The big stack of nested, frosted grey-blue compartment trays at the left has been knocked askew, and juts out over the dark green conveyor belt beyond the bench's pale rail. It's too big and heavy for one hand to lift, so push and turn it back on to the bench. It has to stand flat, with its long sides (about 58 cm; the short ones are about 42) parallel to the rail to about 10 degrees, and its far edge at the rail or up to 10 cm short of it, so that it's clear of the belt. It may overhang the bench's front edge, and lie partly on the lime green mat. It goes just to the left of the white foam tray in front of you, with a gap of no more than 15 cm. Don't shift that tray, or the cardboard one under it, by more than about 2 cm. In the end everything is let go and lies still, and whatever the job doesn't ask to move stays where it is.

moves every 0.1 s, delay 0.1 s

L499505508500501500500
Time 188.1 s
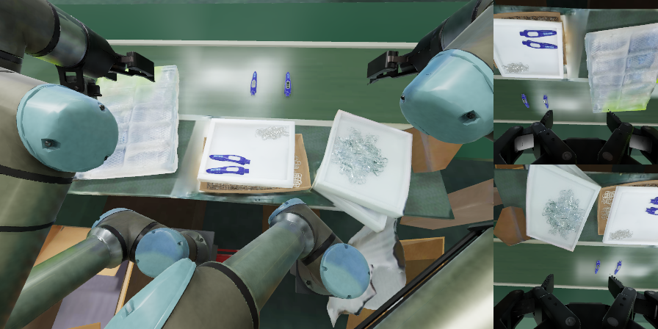C566 R577585336507586550400503508088 L433587347503586550400500506088

L497511516499502500500
L495519528498504501500
L494522533498505501500
L492531545498507501500
L490537554498508501500
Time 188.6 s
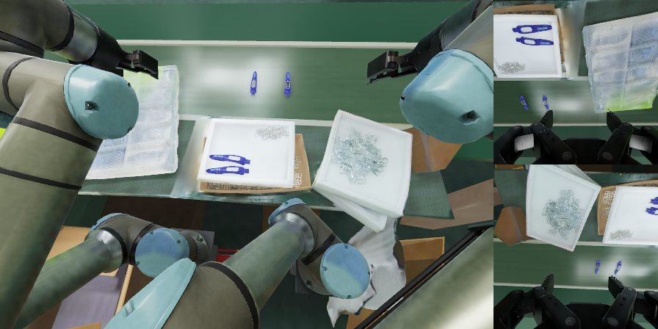C566 R577585336507586550400503508088 L431593357505587549401500511088

L488542561497509501500
L488541562497509501500
L488541563497509501500
L489541563497509502500
L488541563497509502500
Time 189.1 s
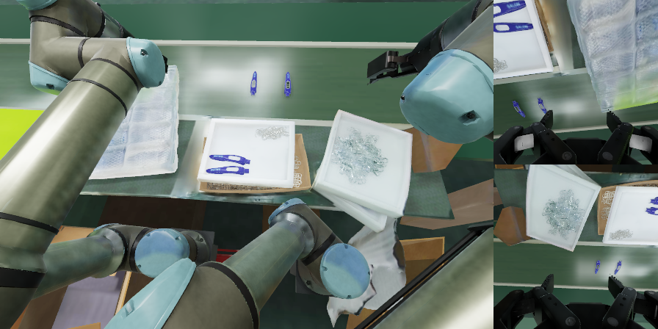C566 R577585336507586550400503508088 L426612384510589544403499524088

L488541563497509501500
L488541562497509501500
L489541562497509501500
L488541562497510501500
L488542563497510501500
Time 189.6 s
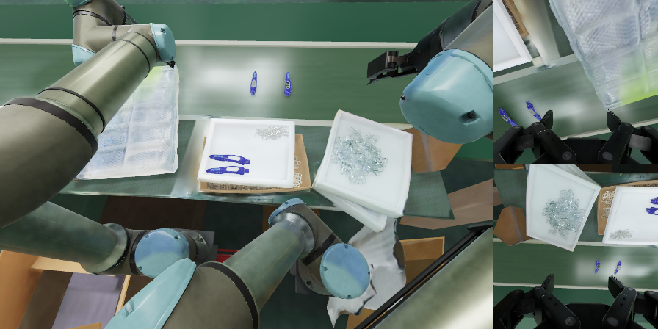C566 R577585336507586550400503508088 L421630413514592538408498538088

L488541562497509501500
L489542562497509501500
L488542562497509501500
L488542562497509501500
L488541562497509502500
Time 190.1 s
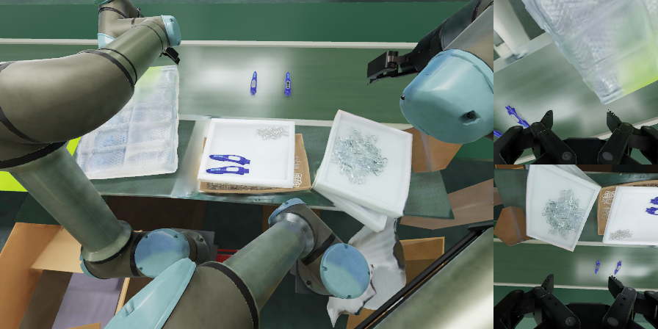C566 R577585336507586550400503508088 L415649441518593531414499552088

L488542561497509501500
L490537552497508501500
L491530542497506501500
L494522531498505501500
L494518525499504501500
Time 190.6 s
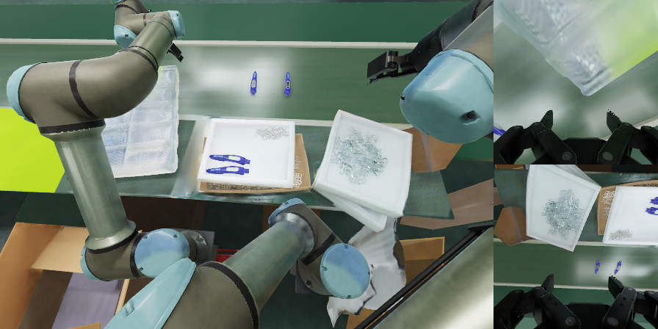C566 R577585336507586550400503508088 L411665465519595525421500562088

L497511514
L499505506
hold
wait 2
L499505500
L499510500
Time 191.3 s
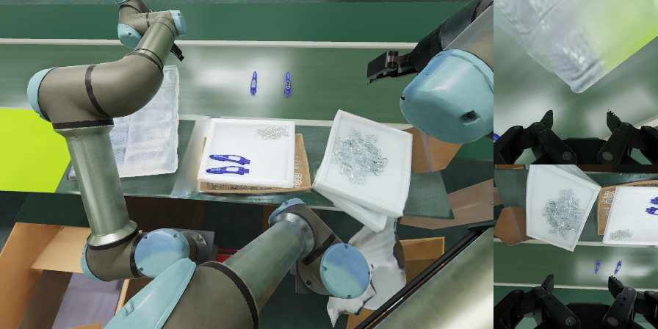C566 R577585336507586550400503508088 L410668470519595524423500564088

L500521500
L500530499
L497535497
L495535494
L491527489
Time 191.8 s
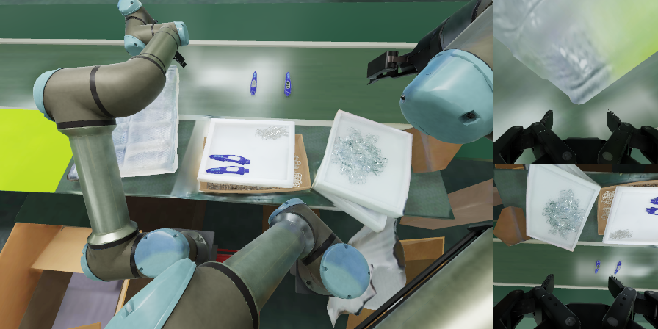C566 R577585336507586550400503508088 L410679469519595524423500564088

L488520485
L487509483
L487502485
L487498486500499500500
L486498486
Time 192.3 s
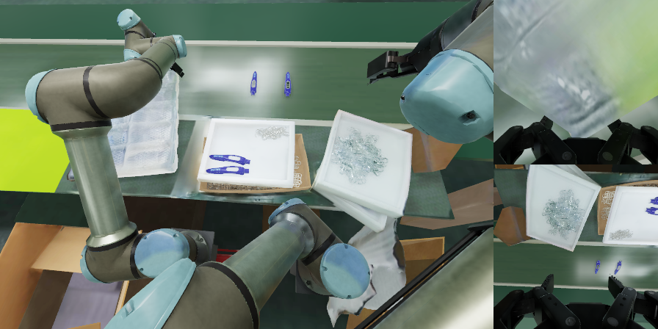C566 R577585336507586550400503508088 L404686463519595523423500564088

L483498488500497500500
L480498490500496500500
L474499494500494500500
L470499495500492500500
L464499497501490500500
